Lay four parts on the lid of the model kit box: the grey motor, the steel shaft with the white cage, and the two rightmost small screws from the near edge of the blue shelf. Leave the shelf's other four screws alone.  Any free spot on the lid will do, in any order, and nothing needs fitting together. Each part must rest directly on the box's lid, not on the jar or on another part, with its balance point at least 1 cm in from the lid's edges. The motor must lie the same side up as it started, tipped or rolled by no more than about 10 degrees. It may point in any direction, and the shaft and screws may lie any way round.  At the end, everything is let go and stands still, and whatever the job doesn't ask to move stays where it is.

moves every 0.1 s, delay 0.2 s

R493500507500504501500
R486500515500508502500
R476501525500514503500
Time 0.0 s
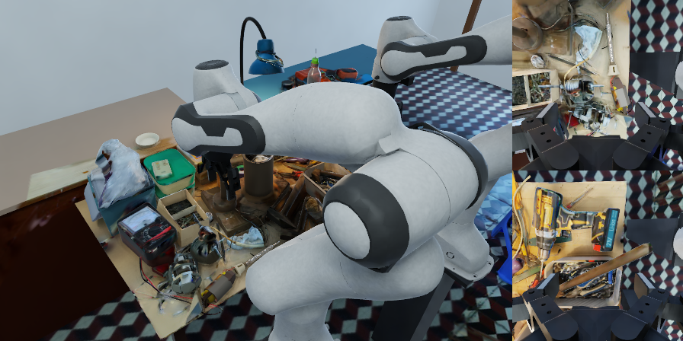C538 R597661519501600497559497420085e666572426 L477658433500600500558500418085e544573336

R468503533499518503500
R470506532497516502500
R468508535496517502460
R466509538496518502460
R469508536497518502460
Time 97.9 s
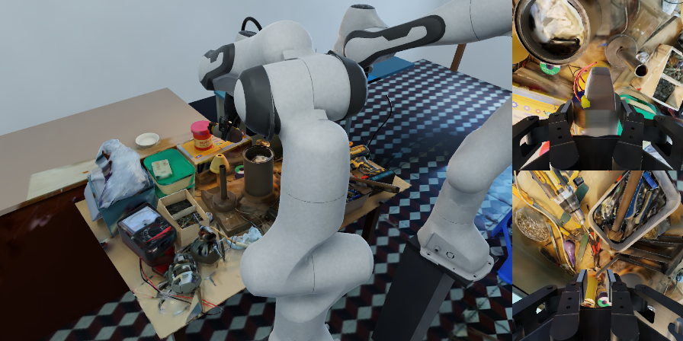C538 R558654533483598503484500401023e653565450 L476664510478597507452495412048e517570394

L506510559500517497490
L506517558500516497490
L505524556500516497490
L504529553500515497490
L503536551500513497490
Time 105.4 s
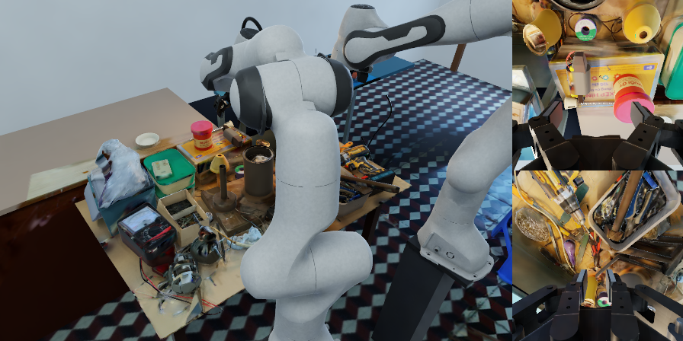C538 R558654533483598503484500401023e653565450 L476661537476591534418500442076e515575405

hold
hold
hold
hold
hold
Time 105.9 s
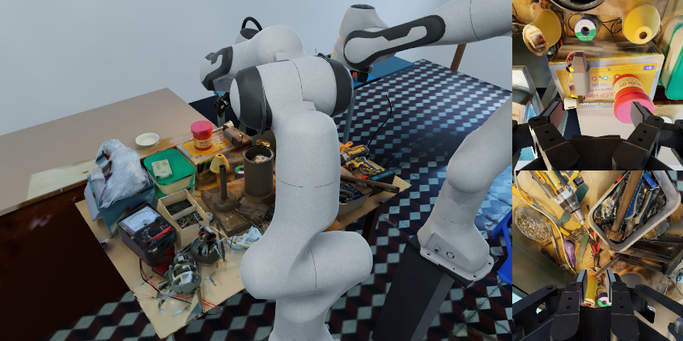C538 R558654533483598503484500401023e653565450 L476661537476591533418500442076e515575405

done
